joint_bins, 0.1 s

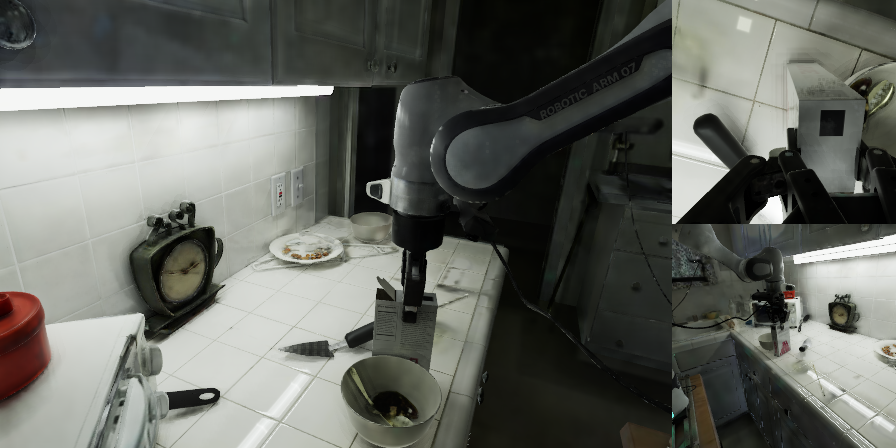R joints 1 -2 -4 -126 -1 124 -20, 525 -28 145, 0 0 -100, -32 95 0, 37. Camera 382 536 492, 42 -84 -34, -89 -45 2

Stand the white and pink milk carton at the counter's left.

127 126 128 132 128 121 127 2
